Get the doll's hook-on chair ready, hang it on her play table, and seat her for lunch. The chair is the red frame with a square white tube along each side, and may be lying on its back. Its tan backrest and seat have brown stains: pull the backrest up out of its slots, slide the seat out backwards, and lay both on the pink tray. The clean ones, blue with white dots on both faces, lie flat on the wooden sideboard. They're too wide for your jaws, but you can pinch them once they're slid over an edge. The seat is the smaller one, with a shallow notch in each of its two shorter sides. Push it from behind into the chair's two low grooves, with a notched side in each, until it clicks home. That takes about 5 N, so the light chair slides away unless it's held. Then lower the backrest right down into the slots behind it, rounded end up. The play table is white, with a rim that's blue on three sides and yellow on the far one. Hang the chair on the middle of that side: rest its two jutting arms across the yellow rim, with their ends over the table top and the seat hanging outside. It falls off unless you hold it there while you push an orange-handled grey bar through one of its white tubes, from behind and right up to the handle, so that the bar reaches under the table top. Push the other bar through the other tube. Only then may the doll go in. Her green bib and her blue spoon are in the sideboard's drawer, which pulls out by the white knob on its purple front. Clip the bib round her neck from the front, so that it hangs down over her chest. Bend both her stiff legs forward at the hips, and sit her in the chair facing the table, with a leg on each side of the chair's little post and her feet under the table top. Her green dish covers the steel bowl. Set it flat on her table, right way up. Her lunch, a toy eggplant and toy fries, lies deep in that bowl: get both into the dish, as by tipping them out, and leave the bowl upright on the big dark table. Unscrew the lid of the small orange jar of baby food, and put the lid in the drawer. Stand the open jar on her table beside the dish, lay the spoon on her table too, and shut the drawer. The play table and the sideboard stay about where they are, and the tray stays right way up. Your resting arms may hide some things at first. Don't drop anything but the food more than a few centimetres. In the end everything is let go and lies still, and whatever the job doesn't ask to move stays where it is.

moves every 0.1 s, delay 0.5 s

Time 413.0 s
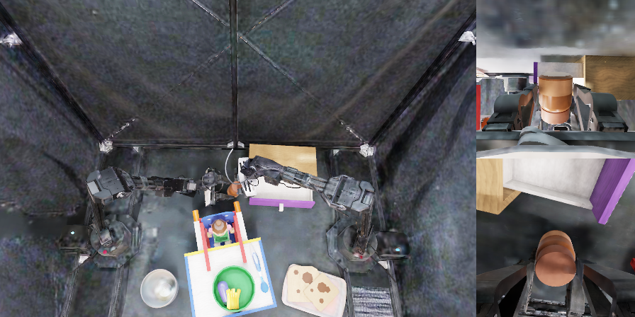C564 R496786355473596499476494597043 L494795354592540503497500600051

R501500501513449500490 L499501503
R502501500513451499490 L499501504
R502502500513453499490 L499500503
R502503499512456498490 L499501503
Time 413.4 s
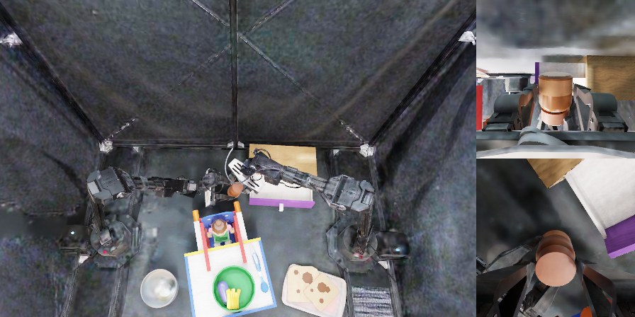C564 R496785354474596499422479559043 L495795353591540502498500600051

R502504499511457498490 L499501503
R502503500509465499490 L499501504
R501503500507472499490 L499501504
R502504500505481499490 L498501503
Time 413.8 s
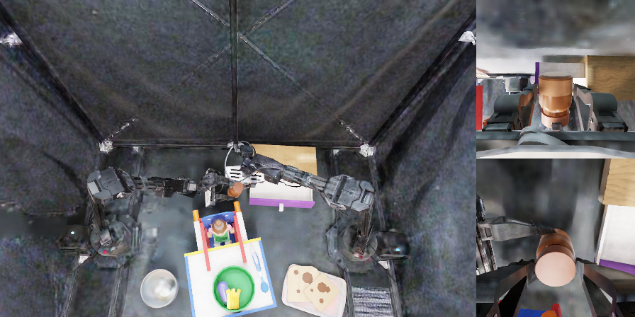C564 R496784354473596499404473495043 L495795353591540502498500600051

R502503500504486499490 L498501504
R503502501502493499490 L499501504
R503501500501497498490 L499500504
R503499500 L498501503
